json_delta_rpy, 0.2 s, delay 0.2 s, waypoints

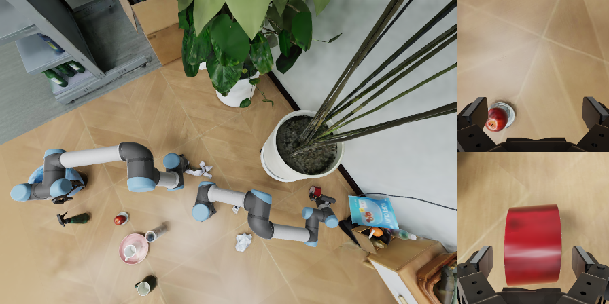R 782 -561 80, 42 39 -82, 67 -74 -1, 72. L -539 288 365, 1 0 -100, 93 37 1, 85. Camera 222 -190 1437, 12 19 -97, 85 -53 0

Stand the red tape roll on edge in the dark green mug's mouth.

{"right": {"position": {"x": 2.8, "y": 0.6, "z": -4.0}, "rotation": {"roll": -0.2, "pitch": -0.1, "yaw": 0.7}}, "left": {"position": {"x": 0.0, "y": 0.3, "z": 0.2}, "rotation": {"roll": 0.0, "pitch": 0.0, "yaw": 0.2}}}
